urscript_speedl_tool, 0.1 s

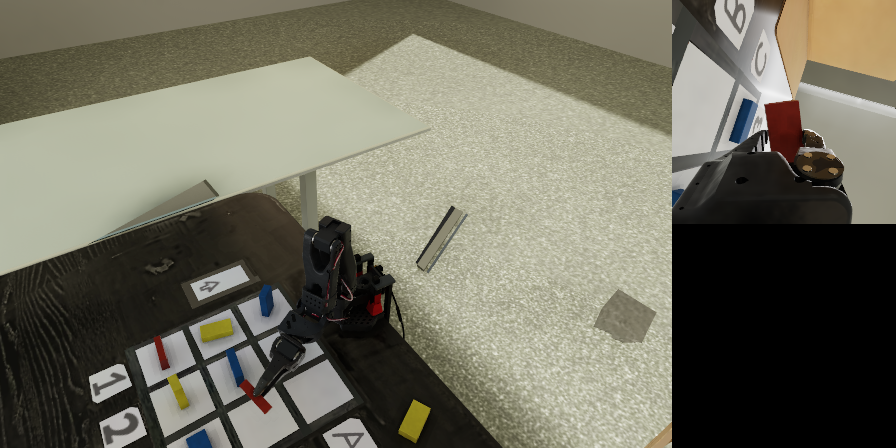R -114 623 353, -53 24 -81, 6 -95 -32, 28. Camera 703, 0 64 77, 100 0 0

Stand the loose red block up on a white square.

speedl(in_tool([0.008, 0.000, -0.003, 0.04, -0.01, -1.88]), a=5)
rq_move(255)
